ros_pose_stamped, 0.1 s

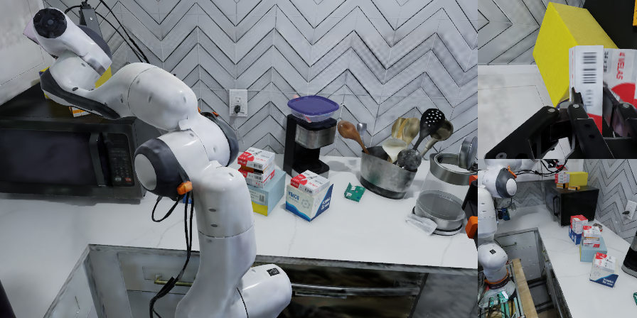R 638 469 523, 86 23 -46, -41 -24 -88, 24. Camera -502 21 835, 86 -5 -51, -5 -100 1
pose: {position: {x: 0.6379, y: 0.4691, z: 0.5229}, orientation: {x: -0.709, y: 0.476, z: -0.340, w: 0.394}}
gripper: {position: 0.0241}

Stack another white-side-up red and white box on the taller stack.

pose: {position: {x: 0.6568, y: 0.4788, z: 0.5020}, orientation: {x: -0.703, y: 0.489, z: -0.340, w: 0.389}}
gripper: {position: 0.0003}
